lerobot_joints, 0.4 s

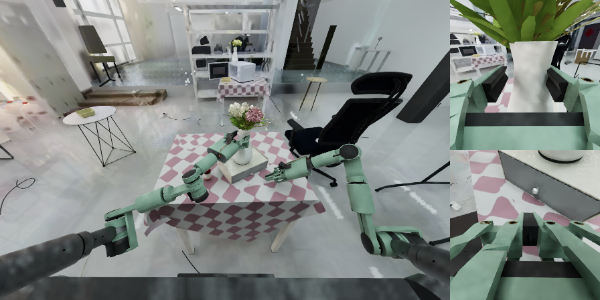R joints 121 -75 -74 -97 60 103 -44, 574 -215 56, 25 66 -70, 94 -35 0, 0. L joints 46 97 -38 -89 32 47 -63, 688 -79 232, 81 -59 -4, -59 -81 0, 55. Torso joints 505. Camera 103 -3 615, 78 1 -63, 0 -100 -1
{"right_j1.pos": 121.2, "right_j2.pos": -75.4, "right_j3.pos": -73.7, "right_j4.pos": -97.1, "right_j5.pos": 60.1, "right_j6.pos": 103.3, "right_j7.pos": -44.1, "right_grip.pos": 0, "left_j1.pos": 46.3, "left_j2.pos": 97.4, "left_j3.pos": -37.5, "left_j4.pos": -88.7, "left_j5.pos": 32.5, "left_j6.pos": 46.6, "left_j7.pos": -62.9, "left_grip.pos": 73, "t1.pos": 505.0}

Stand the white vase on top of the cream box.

{"right_j1.pos": 121.2, "right_j2.pos": -75.4, "right_j3.pos": -73.7, "right_j4.pos": -97.1, "right_j5.pos": 60.1, "right_j6.pos": 103.3, "right_j7.pos": -44.1, "right_grip.pos": 0, "left_j1.pos": 46.3, "left_j2.pos": 97.4, "left_j3.pos": -37.5, "left_j4.pos": -88.6, "left_j5.pos": 32.5, "left_j6.pos": 46.6, "left_j7.pos": -62.9, "left_grip.pos": 96, "t1.pos": 505.0}
